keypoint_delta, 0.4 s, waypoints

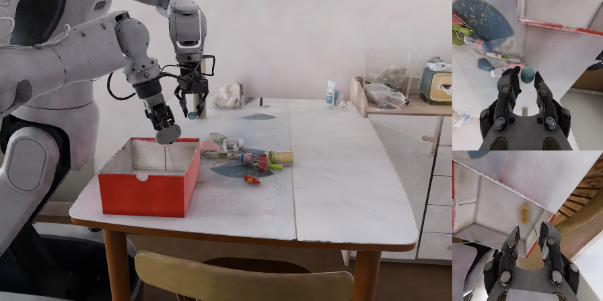R -136 340 978, 30 95 5, 39 -7 -92, 40. L -100 361 1255, 4 99 -9, -100 3 -8, 26. Camera 512, 0 36 93, 100 0 0

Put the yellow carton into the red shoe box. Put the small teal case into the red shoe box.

R559491463497497515504500500 L477496440534498497482498491
